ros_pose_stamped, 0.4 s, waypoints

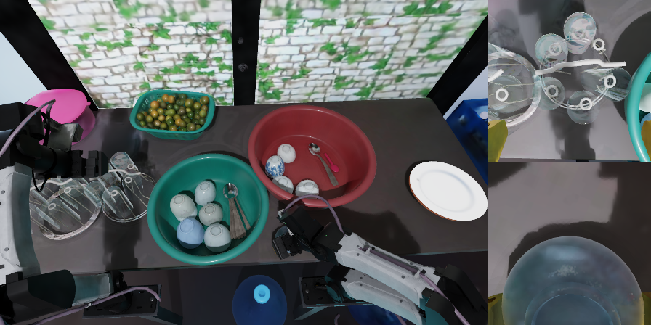R 153 -197 28, 37 18 -91, 43 -90 0, 86. L 270 357 301, 45 0 -89, 2 -100 1, 94. Camera -125 -46 865, 57 -1 -82, -4 -100 -1
right_pose: {position: {x: 0.1531, y: -0.1971, z: 0.0276}, orientation: {x: -0.953, y: -0.215, z: -0.207, w: 0.047}}
right_gripper: {position: 0.0863}
left_pose: {position: {x: 0.2696, y: 0.3575, z: 0.3007}, orientation: {x: 0.972, y: 0.011, z: 0.233, w: 0.003}}
left_gripper: {position: 0.0940}

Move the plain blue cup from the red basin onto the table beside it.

right_pose: {position: {x: 0.1532, y: -0.1970, z: 0.0274}, orientation: {x: -0.953, y: -0.215, z: -0.208, w: 0.048}}
right_gripper: {position: 0.0940}
left_pose: {position: {x: 0.2696, y: 0.3574, z: 0.3008}, orientation: {x: 0.972, y: 0.011, z: 0.233, w: 0.003}}
